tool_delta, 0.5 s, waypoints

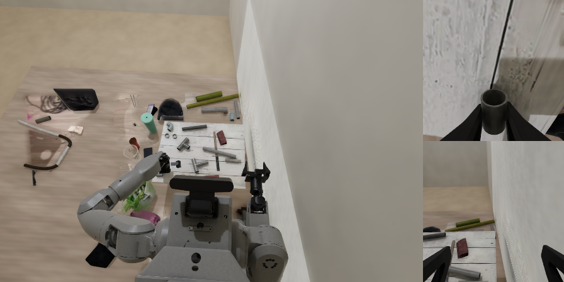R 232 1076 420, 6 11 99, 100 2 -6, 89. L -297 1413 504, -5 100 0, 13 0 -99, 23. Camera 1440, 1 89 46, 100 -1 0

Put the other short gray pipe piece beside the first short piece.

R501498500501500500500 L501497506500500500519
